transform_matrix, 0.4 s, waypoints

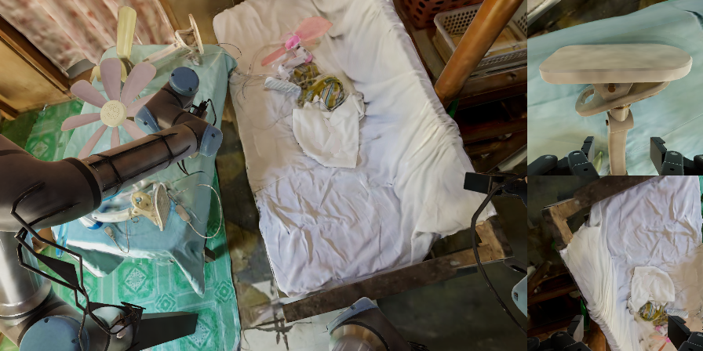R 376 -434 502, 46 2 -89, -1 100 2, 88. L 668 341 108, 9 44 -89, -98 21 0, 61. Camera 141 -98 1027, 37 10 -92, 12 -99 -6
right matrix: -0.889 -0.006 0.458 0.376 0.004 1.000 0.021 -0.434 -0.458 0.021 -0.889 0.502; gripper: 0.088
left matrix: -0.192 -0.977 0.092 0.668 -0.873 0.213 0.439 0.341 -0.448 0.004 -0.894 0.108; gripper: 0.061

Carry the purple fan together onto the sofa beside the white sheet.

left matrix: -0.184 -0.979 0.088 0.675 -0.877 0.204 0.435 0.387 -0.444 0.002 -0.896 0.022
